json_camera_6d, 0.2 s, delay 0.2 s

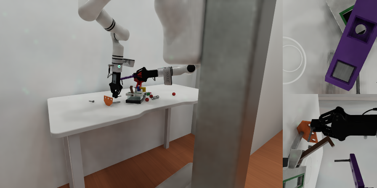R -36 -114 899, -99 9 12, -12 -94 -31, 17. L -148 10 824, -11 96 27, 75 26 -61, 11. Camera 273, 0 -97 -24
{"right": {"position": [-0.036, -0.114, 0.899], "rotation": [-0.084, 0.318, -0.944, -0.125, -0.944, -0.307], "gripper": 0.017}, "left": {"position": [-0.148, 0.010, 0.824], "rotation": [0.654, -0.136, 0.744, 0.748, 0.263, -0.610], "gripper": 0.011}}

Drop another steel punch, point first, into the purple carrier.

{"right": {"position": [-0.043, -0.115, 0.897], "rotation": [-0.085, 0.319, -0.944, -0.127, -0.943, -0.307], "gripper": 0.002}, "left": {"position": [-0.160, -0.007, 0.813], "rotation": [0.775, -0.126, 0.619, 0.608, 0.415, -0.677], "gripper": 0.000}}
